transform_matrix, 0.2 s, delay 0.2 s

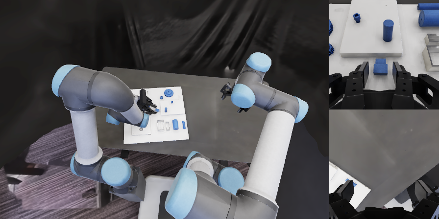R 334 -250 306, 0 2 -100, -68 -73 -1, 85. L 425 135 35, 11 -72 -69, -99 -15 0, 35. Camera -151 37 1080, 48 3 -87, 8 -100 1
right matrix: 0.733 -0.680 -0.001 0.334 -0.680 -0.733 0.015 -0.250 -0.011 -0.011 -1.000 0.306; gripper: 0.085
left matrix: 0.105 -0.988 0.112 0.425 -0.680 -0.153 -0.717 0.135 0.725 -0.001 -0.688 0.035; gripper: 0.035

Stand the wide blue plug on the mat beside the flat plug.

left matrix: 0.086 -0.988 0.127 0.424 -0.561 -0.153 -0.813 0.139 0.823 -0.001 -0.568 0.036
